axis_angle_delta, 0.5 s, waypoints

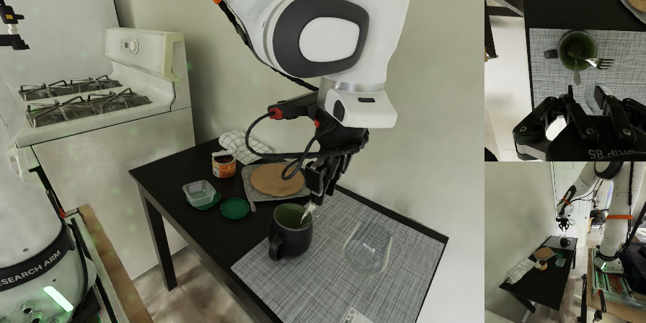R 449 -273 205, -2 0 -100, 100 4 -2, 40. Camera 88 -437 497, 57 63 -52, 75 -67 1

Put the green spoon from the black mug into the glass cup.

position: 0.0 -0.1 -6.0; rotation: -0.12 0.28 -0.95 3.4; gripper: 4.0
